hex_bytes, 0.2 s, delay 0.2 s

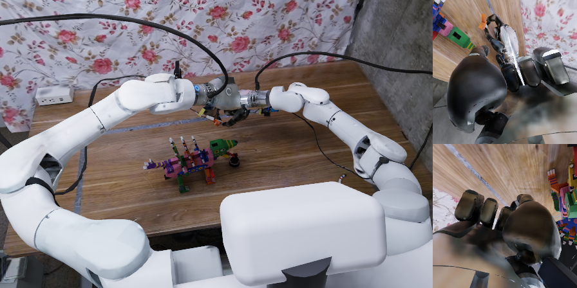R 18 925 826, -44 87 -23, 64 13 -75, 6, tips 5 -163 233, 5 -177 235, 9 -149 145, 31 -152 139, 49 -153 126. L 17 751 717, -11 89 45, 83 -16 53, 20, tips -31 156 224, -30 186 222, -17 158 128, 3 162 122, 21 171 111. Camera 1060, 0 78 62, 100 0 0

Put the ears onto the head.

70D8507C7834656845FFF8008008008008008008008008008008008008008008008017F181880B7FB7FDC4E800800800800800800800800800800800800800800800
